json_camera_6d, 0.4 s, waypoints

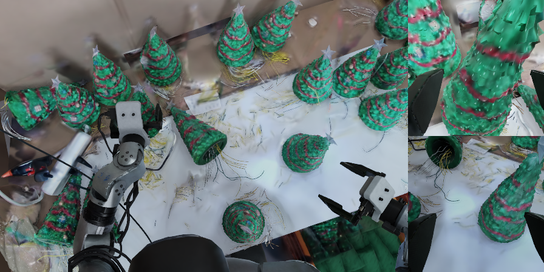R 278 97 702, -71 -42 57, 61 -76 20, 81. L -151 -66 775, -1 -73 68, 100 -2 0, 81. Camera 855, 0 -22 -97
{"right": {"position": [0.278, 0.097, 0.702], "rotation": [-0.350, -0.488, -0.800, 0.614, -0.765, 0.198], "gripper": 0.081}, "left": {"position": [-0.151, -0.066, 0.775], "rotation": [-0.011, -0.679, -0.734, 1.000, -0.018, 0.001], "gripper": 0.081}}

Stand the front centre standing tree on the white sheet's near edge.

{"right": {"position": [0.319, 0.073, 0.700], "rotation": [-0.308, -0.539, -0.784, 0.739, -0.655, 0.159], "gripper": 0.082}, "left": {"position": [-0.150, -0.080, 0.778], "rotation": [-0.005, -0.666, -0.746, 1.000, -0.016, 0.008], "gripper": 0.040}}
